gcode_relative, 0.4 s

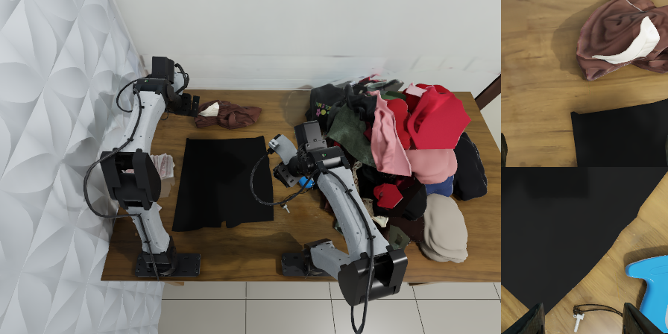R 247 -123 199, 34 35 -87, 71 -70 -1, 49. L 483 204 203, 49 -7 -87, -14 -99 0, 98. Camera -130 -20 935, 47 -1 -88, 0 -100 1

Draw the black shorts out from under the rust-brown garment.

T1 G91 G1 X0.6 Y-1.2 Z0.3
T2 G91 G1 X0.0 Y0.0 Z0.4
